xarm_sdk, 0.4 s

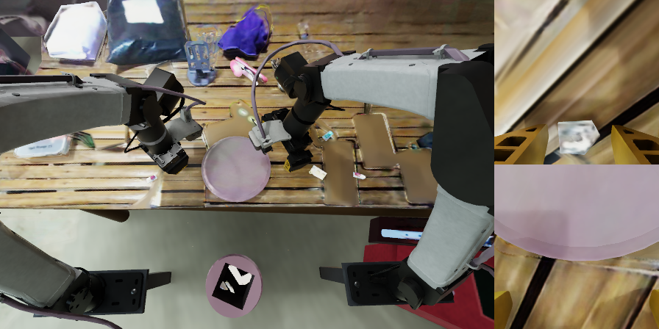R 311 -88 485, -15 30 -94, 91 41 -1, 93. L 293 181 482, 0 0 -100, -72 -70 0, 43. Camera 49 1 1037, 37 -2 -93, -3 -100 1
right.set_servo_cartesian([311.1, -88.4, 485.3, -179.1, -19.8, 114.1])
right.set_gripper_position(839)
left.set_servo_cartesian([292.6, 181.0, 482.2, -180.0, 0.2, -45.8])
left.set_gripper_position(393)

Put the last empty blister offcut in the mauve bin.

right.set_servo_cartesian([311.1, -88.3, 485.4, -179.2, -19.9, 114.1])
right.set_gripper_position(847)
left.set_servo_cartesian([288.0, 182.1, 479.2, -180.3, 1.1, -46.5])
left.set_gripper_position(319)
